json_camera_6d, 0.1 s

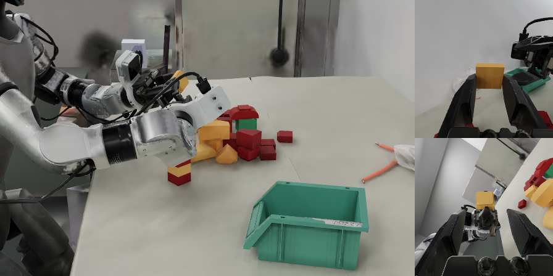R -51 -79 1059, 0 -51 86, 48 75 45, 52. L -57 -104 1111, 75 -13 -64, -42 65 -63, 30. Camera 516, 0 -92 -39
{"right": {"position": [-0.051, -0.079, 1.059], "rotation": [0.877, -0.414, -0.243, 0.480, 0.754, 0.449], "gripper": 0.052}, "left": {"position": [-0.057, -0.104, 1.111], "rotation": [-0.501, -0.746, -0.439, -0.424, 0.654, -0.627], "gripper": 0.030}}

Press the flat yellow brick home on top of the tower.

{"right": {"position": [-0.052, -0.082, 1.066], "rotation": [0.874, -0.423, -0.238, 0.485, 0.753, 0.445], "gripper": 0.052}, "left": {"position": [-0.057, -0.104, 1.111], "rotation": [-0.501, -0.746, -0.439, -0.424, 0.654, -0.627], "gripper": 0.000}}
